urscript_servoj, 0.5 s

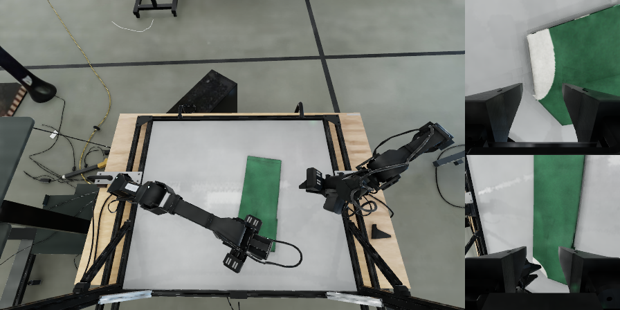R joints 30 47 45 -51 25 -61, -41 -227 198, 11 66 -74, -10 -73 -67, 37. L joints -22 144 123 -58 1 6, -212 -28 37, -10 -19 -98, 87 -48 0, 44. Camera -248 7 915, 42 2 -91, 0 -100 -2
servoj([0.5183, 0.8245, 0.7880, -0.8983, 0.4403, -1.0683]) # right
rq_move(137) # right
servoj([-0.3895, 2.5069, 2.1496, -1.0164, 0.0261, 0.0981]) # left
rq_move(116) # left

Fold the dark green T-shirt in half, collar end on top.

rq_move(132) # right
servoj([-0.3897, 2.5128, 2.1280, -0.9880, 0.0257, 0.0980]) # left
rq_move(115) # left
